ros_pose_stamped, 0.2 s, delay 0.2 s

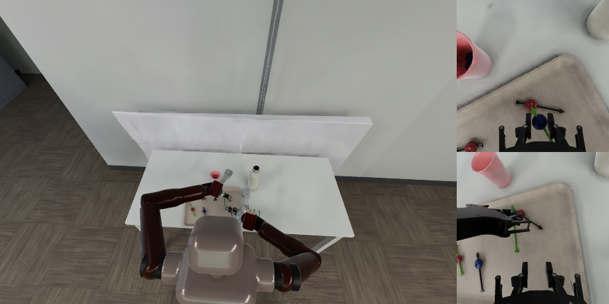R 383 -39 73, 56 34 -76, 6 -93 -37, 27. L 479 23 59, 35 -14 -93, -38 -92 0, 25. Camera -118 -35 1232, 63 4 -77, 7 -100 1
right_pose: {position: {x: 0.3834, y: -0.0389, z: 0.0729}, orientation: {x: -0.937, y: 0.029, z: -0.292, w: 0.188}}
right_gripper: {position: 0.0274}
left_pose: {position: {x: 0.4793, y: 0.0230, z: 0.0588}, orientation: {x: 0.962, y: -0.192, z: 0.190, w: 0.037}}
left_gripper: {position: 0.0249}

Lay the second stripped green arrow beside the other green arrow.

right_pose: {position: {x: 0.3903, y: -0.0287, z: 0.0687}, orientation: {x: -0.937, y: 0.029, z: -0.293, w: 0.188}}
right_gripper: {position: 0.0275}
left_pose: {position: {x: 0.4806, y: -0.0028, z: 0.0664}, orientation: {x: 0.952, y: -0.240, z: 0.186, w: 0.047}}
left_gripper: {position: 0.0097}
